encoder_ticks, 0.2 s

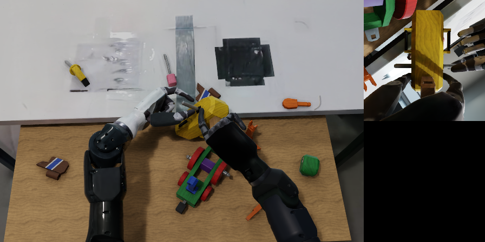R joints -24 -16 26 18 -114 2 -39, 522 -77 76, 92 18 -34, 5 81 58, 56, tips 0 94 172, 1 166 187, -13 98 116, -31 103 119, -51 105 116. L joints -37 -8 22 19 33 14 -44, 538 -24 95, 10 -99 9, 99 9 -13, 24, tips 37 93 173, 37 136 184, 37 94 119, 53 96 115, 70 102 112. Camera 126 -17 905, 42 2 -91, 4 -100 0
1770,1870,2342,2253,748,2068,1604,56,0,94,172,1,166,187,-13,98,116,-31,103,119,-51,105,116,1622,1963,2297,2267,2426,2210,1551,24,37,93,173,37,136,184,37,94,119,53,96,115,70,102,112

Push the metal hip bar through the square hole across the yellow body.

1770,1870,2342,2253,748,2067,1604,10,0,93,172,1,165,187,-13,98,116,-31,103,119,-51,105,116,1627,1974,2301,2278,2415,2193,1546,26,37,93,173,37,135,183,37,94,119,53,96,115,70,102,111
